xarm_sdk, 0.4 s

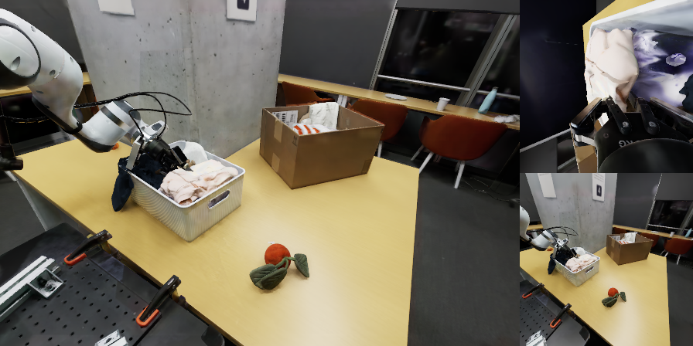R 657 149 146, 15 -83 -53, -8 52 -85, 42. Camera 170 -429 624, 74 42 -53, 53 -84 7
arm.set_servo_cartesian([656.7, 149.2, 146.5, -122.1, 0.6, -170.2])
arm.set_gripper_position(406)

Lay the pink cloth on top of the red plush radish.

arm.set_servo_cartesian([651.8, 145.6, 147.3, -122.6, 1.3, -170.4])
arm.set_gripper_position(0)
